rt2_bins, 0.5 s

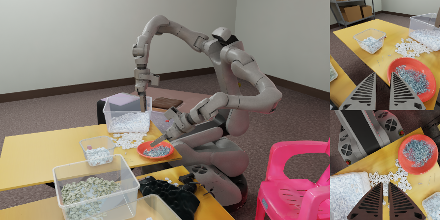R 482 1 188, -1 0 -100, 47 88 -1, 15. L 517 310 125, 52 -56 -65, -73 -68 0, 39. Camera 974 1683 822, -33 -88 -34, -94 35 0

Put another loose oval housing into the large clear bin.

0 123 18 122 128 128 120 236 128 128 128 128 128 128 170
